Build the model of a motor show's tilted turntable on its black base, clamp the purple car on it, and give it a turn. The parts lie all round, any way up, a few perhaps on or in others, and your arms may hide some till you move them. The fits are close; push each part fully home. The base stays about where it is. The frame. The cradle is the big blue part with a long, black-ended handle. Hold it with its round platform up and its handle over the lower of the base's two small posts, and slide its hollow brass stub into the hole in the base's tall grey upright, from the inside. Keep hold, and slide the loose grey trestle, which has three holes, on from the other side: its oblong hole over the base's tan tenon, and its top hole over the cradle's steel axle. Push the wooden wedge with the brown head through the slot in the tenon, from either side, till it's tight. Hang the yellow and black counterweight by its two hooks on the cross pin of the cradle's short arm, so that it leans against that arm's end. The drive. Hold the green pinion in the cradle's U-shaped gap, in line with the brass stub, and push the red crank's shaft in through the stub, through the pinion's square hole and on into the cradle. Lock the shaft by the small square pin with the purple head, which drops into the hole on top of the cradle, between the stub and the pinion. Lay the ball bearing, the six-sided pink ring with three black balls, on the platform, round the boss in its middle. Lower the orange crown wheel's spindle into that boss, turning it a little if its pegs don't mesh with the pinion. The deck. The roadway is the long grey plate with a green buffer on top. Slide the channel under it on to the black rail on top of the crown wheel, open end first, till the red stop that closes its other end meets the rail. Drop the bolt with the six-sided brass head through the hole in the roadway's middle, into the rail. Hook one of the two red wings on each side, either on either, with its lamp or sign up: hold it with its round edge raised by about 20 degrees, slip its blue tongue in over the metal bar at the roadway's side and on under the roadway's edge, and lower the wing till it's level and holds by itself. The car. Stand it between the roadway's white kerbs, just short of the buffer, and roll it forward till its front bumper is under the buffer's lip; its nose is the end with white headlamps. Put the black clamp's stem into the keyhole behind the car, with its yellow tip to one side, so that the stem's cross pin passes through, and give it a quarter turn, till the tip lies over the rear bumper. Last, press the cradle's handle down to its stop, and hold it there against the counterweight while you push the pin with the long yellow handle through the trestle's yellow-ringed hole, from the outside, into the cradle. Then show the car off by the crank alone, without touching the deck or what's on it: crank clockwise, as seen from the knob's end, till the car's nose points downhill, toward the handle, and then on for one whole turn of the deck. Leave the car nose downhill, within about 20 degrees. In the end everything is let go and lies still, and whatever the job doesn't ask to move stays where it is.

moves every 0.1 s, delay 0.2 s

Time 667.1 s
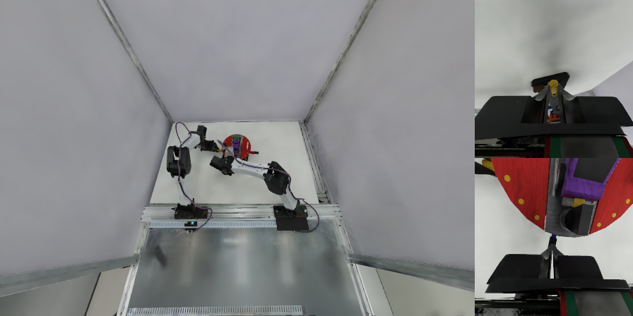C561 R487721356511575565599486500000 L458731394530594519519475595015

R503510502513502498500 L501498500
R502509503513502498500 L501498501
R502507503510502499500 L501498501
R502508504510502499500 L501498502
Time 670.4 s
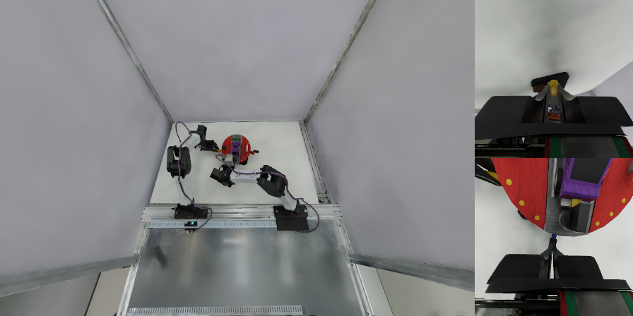C561 R487728357515553584598482494000 L458731394529594519519475595015

L503501499
L502501499
hold
hold
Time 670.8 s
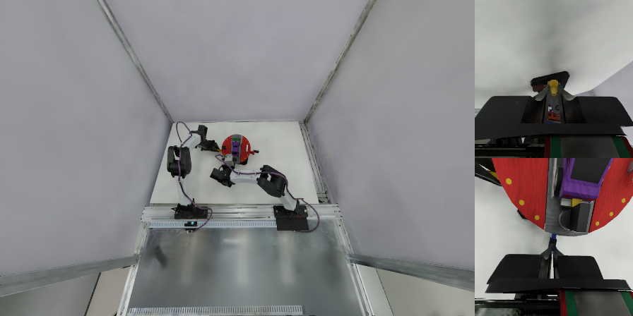C561 R488728357515553584598482494000 L459731394529594519519475595015

L501501499
L503501499
L503501499
L504501499
L503501499
L503501499
L502502499
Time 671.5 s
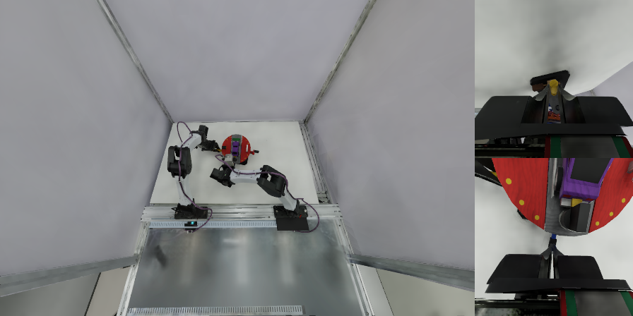C561 R488728357515553584598482494000 L461731394529594519519475595015

L502502499
L502502499
L501501499
hold
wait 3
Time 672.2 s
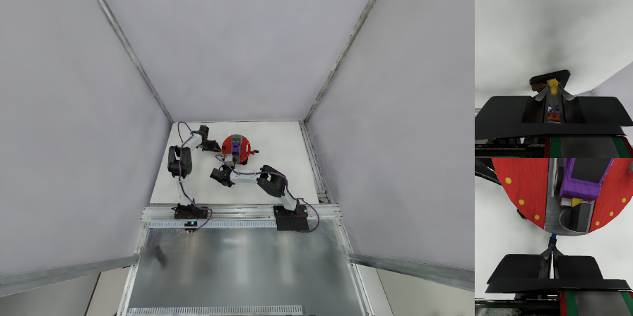C561 R488728357515553583598481494000 L462731394529594519519475595015

hold
hold
L501500499
L503500499
L505500499
